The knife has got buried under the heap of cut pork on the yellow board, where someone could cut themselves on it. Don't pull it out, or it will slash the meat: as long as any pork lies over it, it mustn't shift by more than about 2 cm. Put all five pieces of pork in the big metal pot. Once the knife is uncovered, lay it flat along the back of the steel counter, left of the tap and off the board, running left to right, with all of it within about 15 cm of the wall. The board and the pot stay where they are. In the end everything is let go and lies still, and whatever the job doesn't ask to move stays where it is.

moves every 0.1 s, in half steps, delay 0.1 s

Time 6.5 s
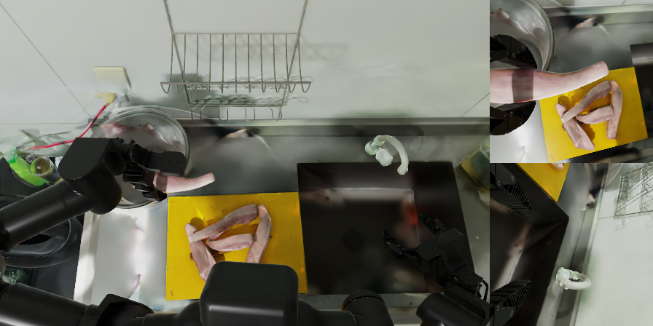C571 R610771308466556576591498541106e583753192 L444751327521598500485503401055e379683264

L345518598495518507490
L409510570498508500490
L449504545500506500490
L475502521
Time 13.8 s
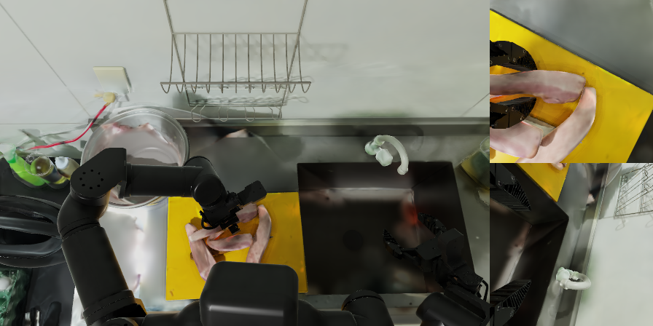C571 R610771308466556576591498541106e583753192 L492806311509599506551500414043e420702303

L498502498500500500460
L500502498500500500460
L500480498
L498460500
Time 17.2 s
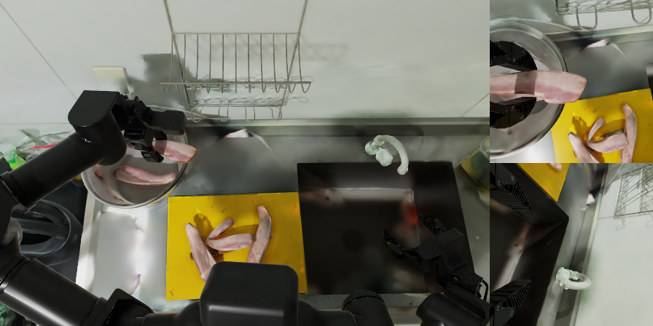C571 R610771308466556576591498541106e583753192 L440752351516599499484502401043e390675278

L422510536498518502490
L471506516498508500490
L491504507
hold
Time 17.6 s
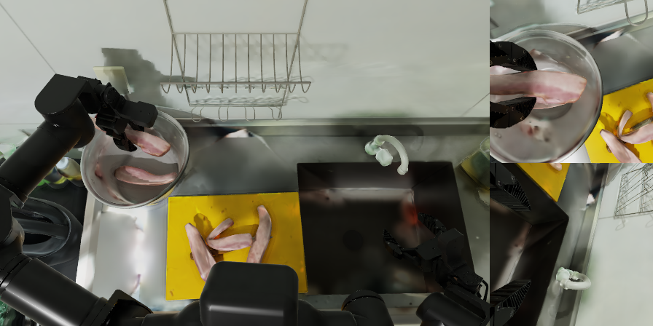C571 R610771308466556576591498541106e583753192 L426754357514599496472500404043e390678279

hold
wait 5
L500522500503500506490
L498546502505500511490
L499586496503502519490
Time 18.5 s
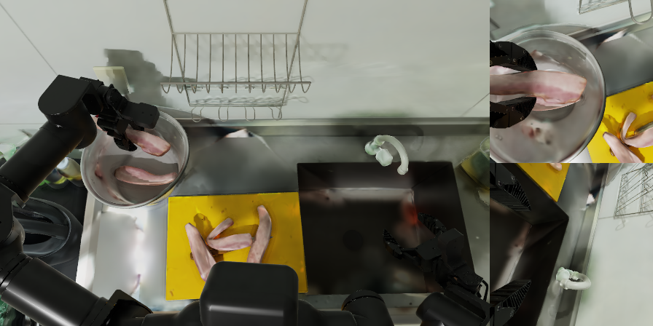C571 R610771308466556576591498541106e583753192 L426756358511599498472501404043e390679280

L496614497506500527490
L501614492503500521490
L501602490499502510490
L497588494
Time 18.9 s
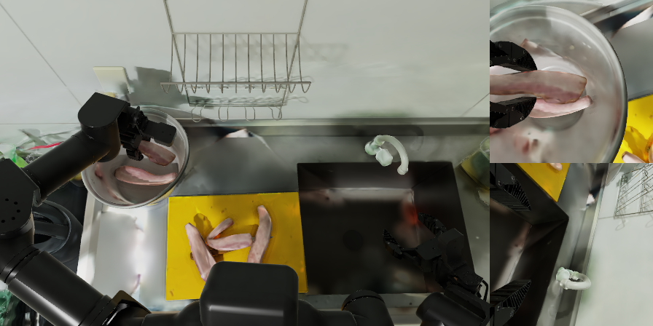C571 R610771308466556576591498541106e583753192 L425776358497600502471501404043e393683284

L497580494
L497576495
L498576498
L497568495
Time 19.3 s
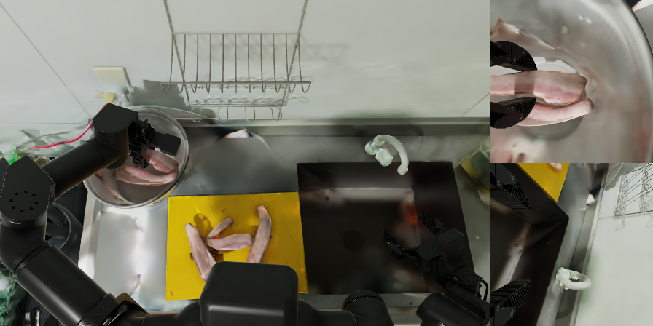C571 R610771308466556576591498541106e583753192 L425792358496600502471501404043e396689288

L495558493
L499536494
L503518492
L505512491
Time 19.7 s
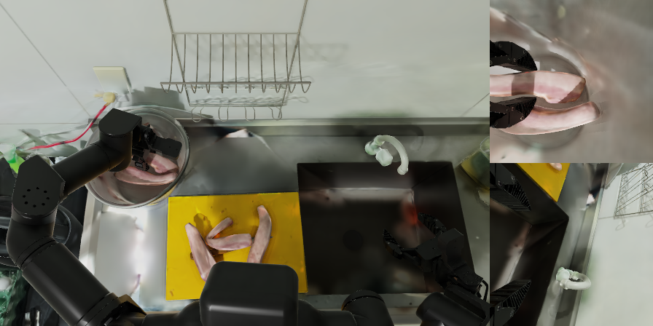C571 R610771308466556576591498541106e583753192 L424800359495600502472501404043e397693289

L505512491
L503510490
L503510490
L505510491
L503510490
L503510490
L503510490
L503510490
L503510490
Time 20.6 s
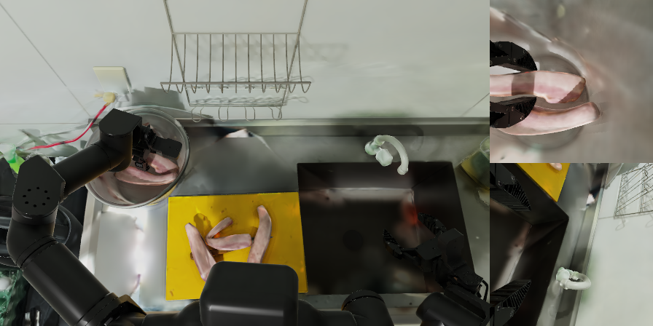C571 R610771308466556576591498541106e583753192 L424800359495600502472501404042e397693289

L503510490
L503510490498500500514
L503510490498500500512
L505510491498500500510
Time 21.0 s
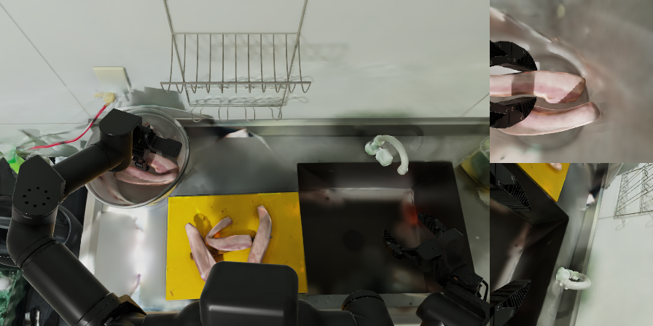C571 R610771308466556576591498541106e583753192 L424800359495600502472501404043e397693289

L504508488
L501508490
L501506490
L501506492
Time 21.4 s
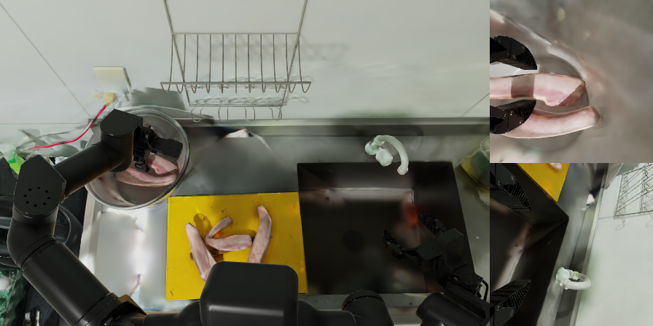C571 R610771308466556576591498541106e583753192 L425800359495600503472501404052e397693289

L499482492
L497458492
L492414499
L491380509
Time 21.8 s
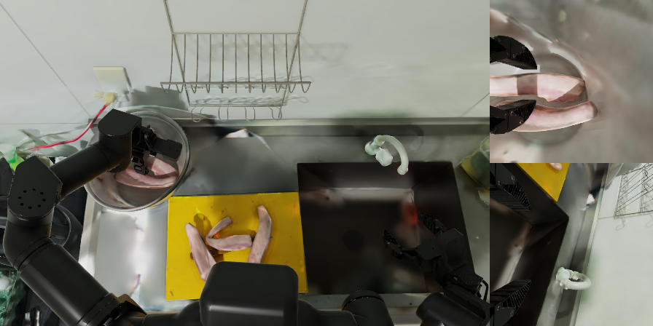C571 R610771308466556576591498541106e583753192 L425796356495600499471498404053e396690288

L492360511505498497500
L495356509505496497500
L522374485505492493500
L552392459504490488500
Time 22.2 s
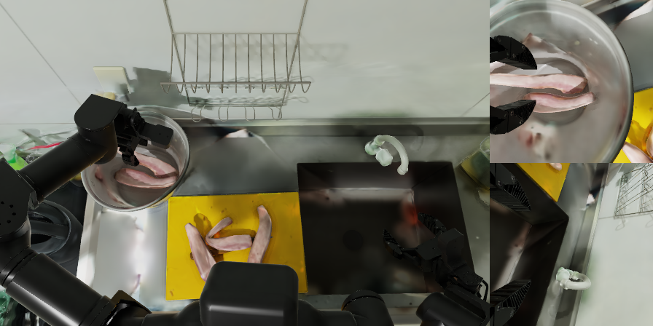C571 R610771308466556576591498541106e583753192 L423774355496600498473497404053e392682282

L578436434502488486500
L591472426502486484500
L596498416500488486500
L596502418502488488500
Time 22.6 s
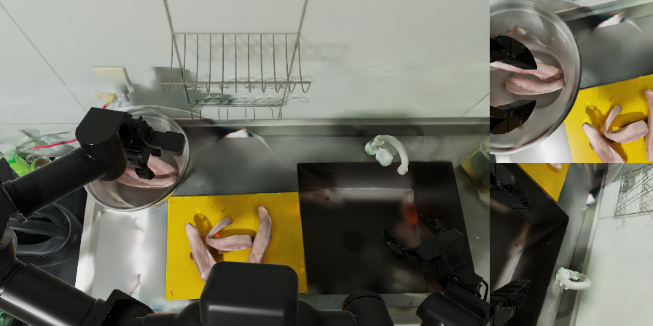C571 R610771308466556576591498541106e583753192 L440762339508600498484499401053e388677276

L596510416501488490500
L596516416503488492500
L596522418503488496506
L596526418502490500506
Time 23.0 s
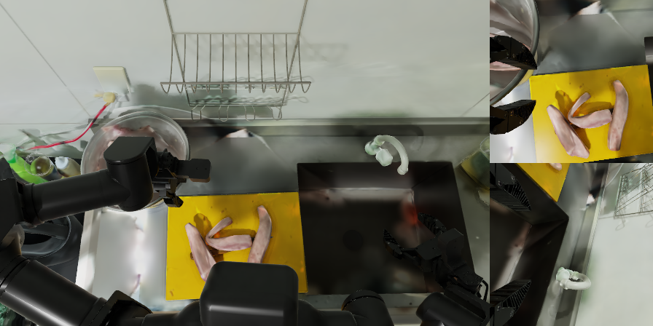C571 R610771308466556576591498541106e583753192 L457765323514599498494499400053e389679278

L596532420502490502508
L596536422502490502506
L595540424502488502507
L598544419501486504505e606476565
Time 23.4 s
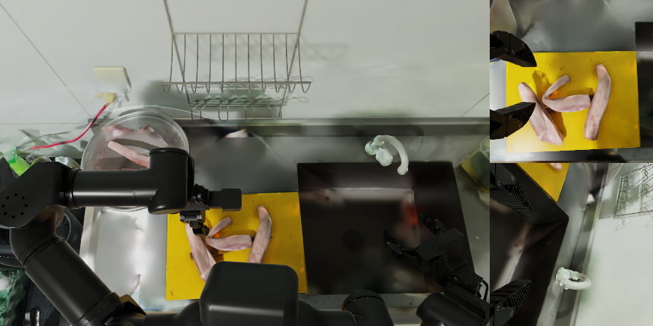C571 R610771308466556576591498541106e583753192 L477773304513599500502500400062e403687293

L578538432501488506505e596466552
L544530460503490508500e574472535
L516512490501496504500
L503500506
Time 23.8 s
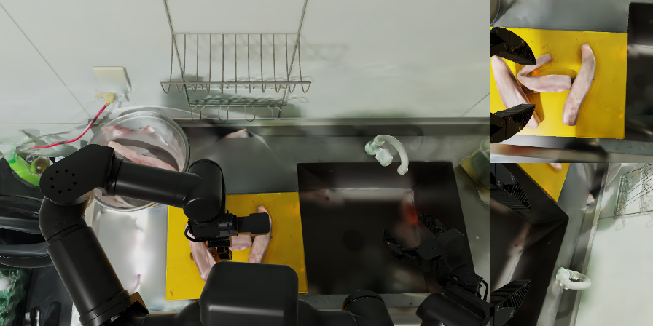C571 R610771308466556576591498541106e583753192 L491779291511599500509499400067e417684301

L500498512
L500498512
L500498512
L501496510
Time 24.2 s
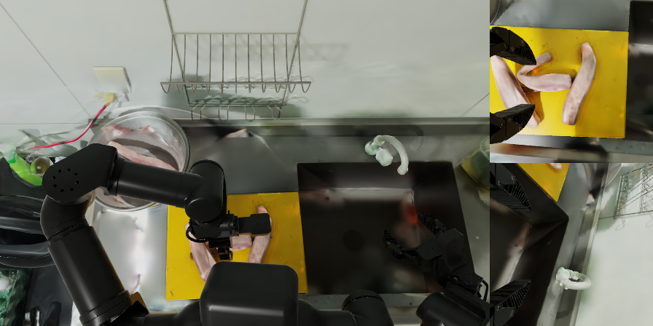C571 R610771308466556576591498541106e583753192 L491780291511599500509499400067e418684302

L501496508
L501498506
hold
hold
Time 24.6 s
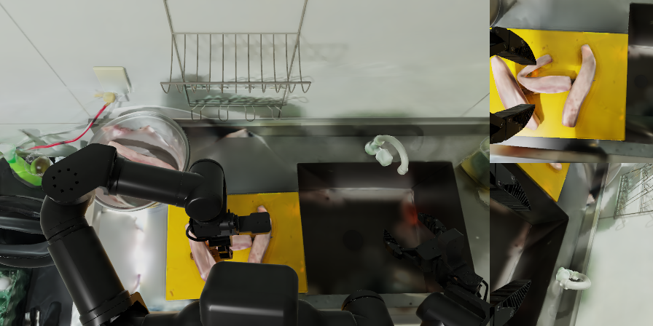C571 R610771308466556576591498541106e583753192 L491779292511599501509500400067e418684302

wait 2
L502520500
L504538499500498500500
L505568493498496502493
L507586493498496502493
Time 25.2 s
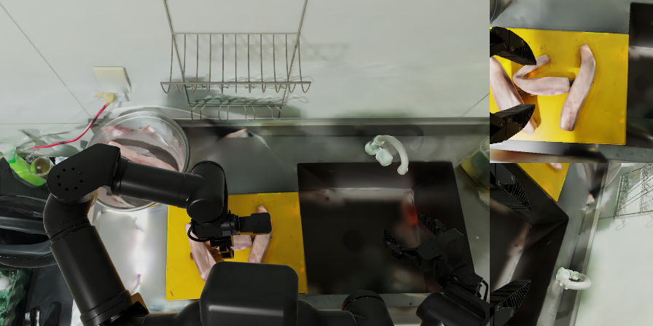C571 R610771308466556576591498541106e583753192 L492784293511599502510501400067e419687302

L503582490498498502494
L503568490
L503552492
L501544492
